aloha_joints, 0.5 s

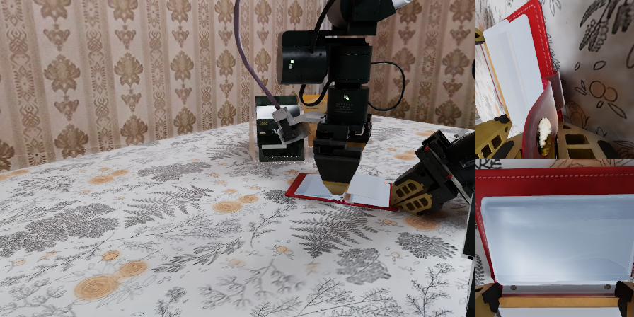R joints 50 134 109 -65 0 25, 291 38 25, 0 0 -100, 41 -91 0, 85. L joints -75 112 56 -30 -47 5, 200 33 12, 72 16 -68, -67 -13 -73, 0. Camera -8 536 228, 69 -65 -30, -69 -73 0
[-1.306, 1.960, 0.977, -0.531, -0.821, 0.095, 0.00, 0.869, 2.347, 1.904, -1.129, -0.001, 0.442, 0.90]

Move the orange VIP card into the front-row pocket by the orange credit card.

[-1.300, 1.971, 0.990, -0.538, -0.788, 0.100, 0.00, 0.839, 2.495, 2.191, -1.271, 0.001, 0.413, 0.87]
